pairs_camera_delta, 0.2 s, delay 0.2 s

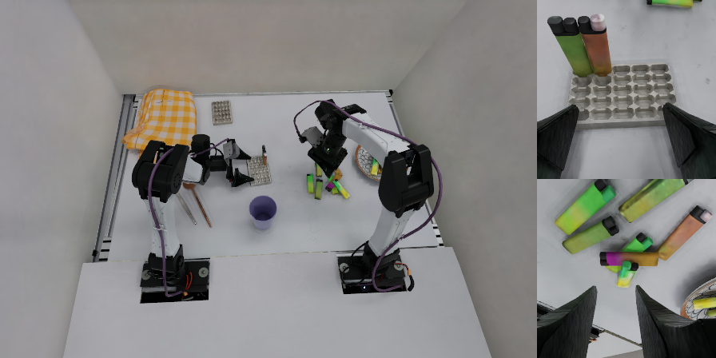R 210 -29 952, -11 47 88, 63 -65 43, 38. L -69 -42 1027, 97 -4 24, 15 88 -46, 90. Camera 917, 2 -47 -88

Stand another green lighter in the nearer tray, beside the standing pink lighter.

R: position x=+4 y=+3 z=+7 rotation rx=+0.8 ry=+1.0 rz=-0.1 grip=-2 | L: position x=-1 y=+8 z=+7 rotation rx=-1.5 ry=-1.1 rz=+0.0 grip=-1
